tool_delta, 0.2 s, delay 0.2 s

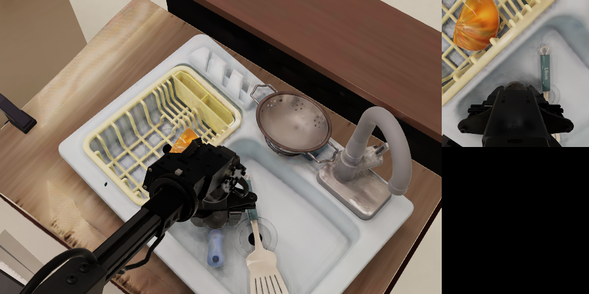R -7 689 235, 2 100 0, 100 -2 6, 35. Camera 746, 0 90 44, 100 0 0

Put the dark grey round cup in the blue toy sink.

R499500508501500499516
